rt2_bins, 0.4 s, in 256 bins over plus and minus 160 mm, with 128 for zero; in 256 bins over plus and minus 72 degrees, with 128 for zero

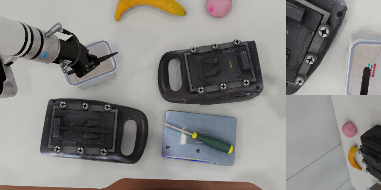R 316 -255 220, 69 66 -30, -56 21 -81, 42. L 404 170 130, 17 -40 -90, 92 40 -1, 9. Camera 139 9 800, 27 7 -96, 2 -100 -7

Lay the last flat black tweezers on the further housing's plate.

0 128 128 128 128 128 128 88 128 84 133 125 127 126 244
